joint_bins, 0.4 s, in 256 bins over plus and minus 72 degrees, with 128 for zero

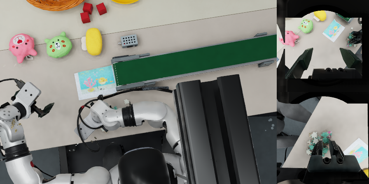R joints -86 6 74 21 -1 51 70, 206 124 24, -3 10 -99, 82 57 3, 16. L joints -61 95 -46 18 -47 28 -71, 300 279 155, 40 -49 -77, -77 -64 1, 76. Camera 89 7 1240, 15 -3 -99, -18 -98 0

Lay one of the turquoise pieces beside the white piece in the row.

125 118 127 116 128 132 132 41 128 128 128 128 128 128 128 236
